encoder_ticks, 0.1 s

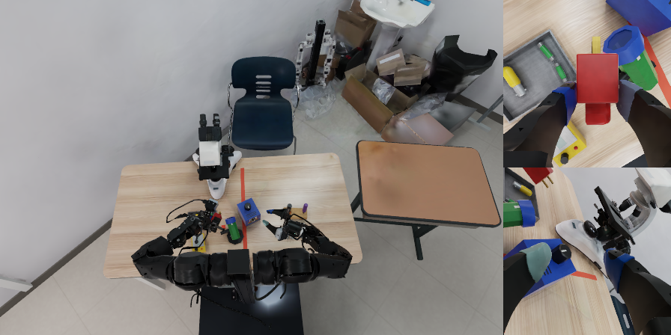R joints 14 52 -54 76 -8 -13 60, 269 -95 180, 46 88 -5, 58 -26 77, 49. L joints -31 -58 59 109 -63 17 42, 281 131 140, 41 -30 -86, -48 -87 8, 32. Camera -182 -38 1380, 51 0 -86, -4 -100 -2
2203,2636,1430,2915,1962,1902,2729,49,1697,1393,2725,3292,1334,2242,2529,32

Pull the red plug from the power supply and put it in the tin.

2161,2688,1445,2987,2034,1932,2643,48,1751,1397,2715,3243,1333,2302,2444,0
